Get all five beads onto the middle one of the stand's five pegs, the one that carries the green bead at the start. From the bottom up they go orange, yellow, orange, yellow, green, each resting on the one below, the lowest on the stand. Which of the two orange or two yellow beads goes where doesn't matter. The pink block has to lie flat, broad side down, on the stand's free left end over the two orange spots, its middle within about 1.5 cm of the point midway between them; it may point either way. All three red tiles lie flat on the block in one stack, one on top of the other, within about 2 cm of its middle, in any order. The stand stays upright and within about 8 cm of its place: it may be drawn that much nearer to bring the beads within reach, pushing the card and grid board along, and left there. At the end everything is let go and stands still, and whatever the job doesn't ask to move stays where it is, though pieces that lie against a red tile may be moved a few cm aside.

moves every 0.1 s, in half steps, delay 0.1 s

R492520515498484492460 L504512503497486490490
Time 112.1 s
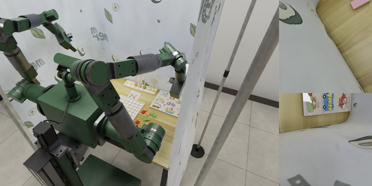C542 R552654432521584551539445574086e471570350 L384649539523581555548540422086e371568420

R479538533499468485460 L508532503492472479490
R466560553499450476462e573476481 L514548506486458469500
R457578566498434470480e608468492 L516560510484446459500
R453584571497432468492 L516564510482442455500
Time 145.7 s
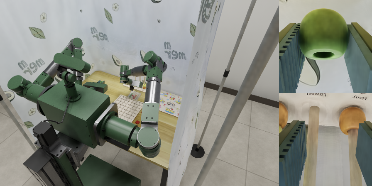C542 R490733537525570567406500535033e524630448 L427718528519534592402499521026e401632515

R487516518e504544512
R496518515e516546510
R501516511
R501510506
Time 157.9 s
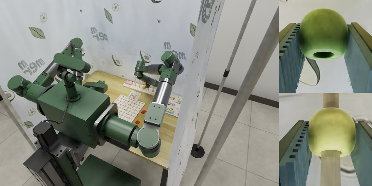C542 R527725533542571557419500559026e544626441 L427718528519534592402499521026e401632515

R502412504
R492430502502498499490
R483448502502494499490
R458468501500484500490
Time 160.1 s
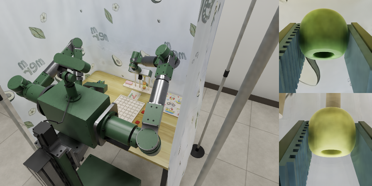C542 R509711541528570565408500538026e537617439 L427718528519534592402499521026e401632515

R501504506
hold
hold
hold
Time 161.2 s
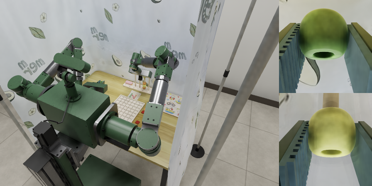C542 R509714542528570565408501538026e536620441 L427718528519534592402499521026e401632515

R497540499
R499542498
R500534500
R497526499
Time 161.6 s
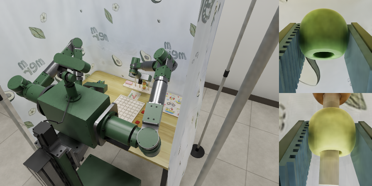C542 R508723542527571565408501538026e536624443 L427718528519534592402499521026e401632515

R499514498
R500504500
hold
hold
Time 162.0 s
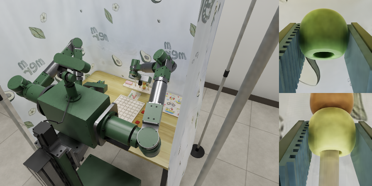C542 R508725542527571565408501538026e535626444 L427718528519534592402499521026e401632515

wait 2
R500500500500500500514
R500500500500500500506
R491496478
R482492455
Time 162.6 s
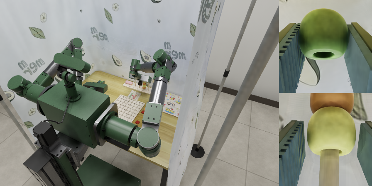C542 R508726540527571565408501538033e535625444 L427718528519534592402499521026e400632515

R480492434 L526494503496506500490
R481494418500502500500 L551486508489512501490
R487504403497504499500 L581476515486518503490e449444510
R496512394496504500500 L604470519482522505490e440438510
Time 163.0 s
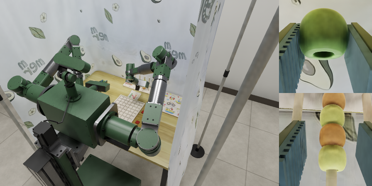C542 R503725527527571565408500539032e534619442 L432718528523537590403499525026e398628515

R499516391496506502500 L611468520480524505490
R500518390496506502500 L614466521480526505490
R498520389494504501500 L616466522479526508490
R498520389496506500500e477476494 L615468520480526510490
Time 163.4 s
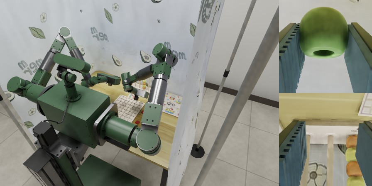C542 R503729501529574561410500543032e534614439 L459711533538553575411499546026e385616516

R499518395496506502500e471480497 L613466519482526509490
R498516398496504502500 L613468519480526510490
R500516420 L609472517485522510490e531474464
R501520439497502499500 L602480511488516508490e551484459
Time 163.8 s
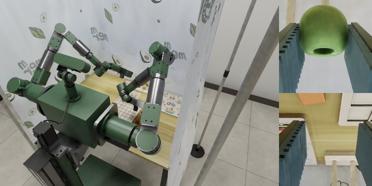C542 R503733479531576558412500548032e530611438 L484704537546567559422499563026e384610513

R503528465 L589492504493510504490
R504532487 L572506502
R504528498e519538515 L553518502
R503522505e527536513 L537528497
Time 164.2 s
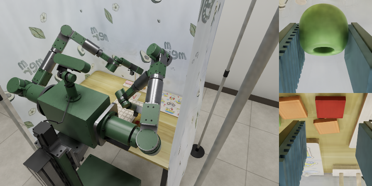C542 R503738472532576557412501548032e528615441 L502703539548570553426500567026e394611507

R504516504 L522526500
R504510503 L515522499
R501506502 L510516502
Re521514501 L507512501
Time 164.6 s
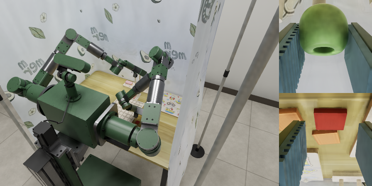C542 R503741473532576557412501548032e531620443 L506707539548570553426500567026e399615506

Re521512501 L503506501
hold
hold
hold
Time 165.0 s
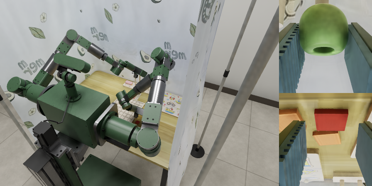C542 R504742473532576557412501548032e533622443 L507709539548570553426500567026e400616506

L504504504
L511506508
L511506508
L508508507
L507506505
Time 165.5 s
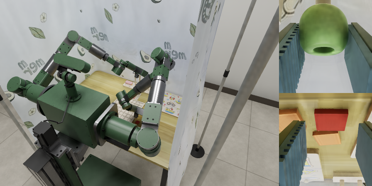C542 R504742473532576557412501548032e533622443 L509709541548570553426500567026e401618506

L504504504
hold
hold
hold
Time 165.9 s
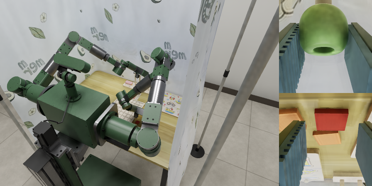C542 R504742473532576557412501548032e533622443 L510710541548570553426500567026e402619507

hold
L500504500
L502508499
L500514500
L500516500
L499532498
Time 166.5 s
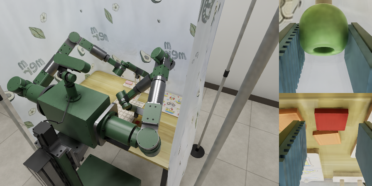C542 R504742473532576557412501548032e533622443 L510712542548570553426500567026e403620507

L499546498
L498530501
L499508498
hold
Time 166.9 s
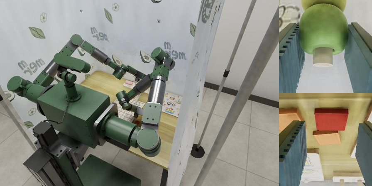C542 R504742473532576557412501548032e533622443 L510719542548570553426500567026e404624508

hold
L500500500500500500514
L500500500500500500506
L485496483
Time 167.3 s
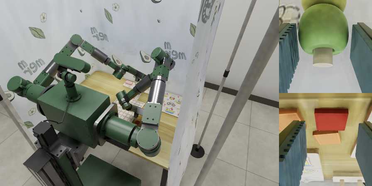C542 R504742473532576557412501548032e533622443 L510719542548570553426500567034e404623508

Re518510500 L469494466
Re522514500 L454490463
L444488461502498499500
L426494477508490494500
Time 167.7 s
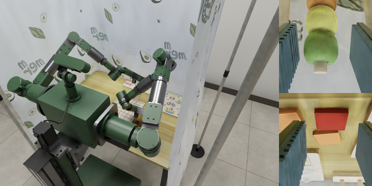C542 R504742473532576557412501548032e535624444 L502718535548570553426500567033e400620509

L411500491512484492500
L399502495513482491500
Re518512500 L390504495515482490500
Re520512499 L390506495516482492500
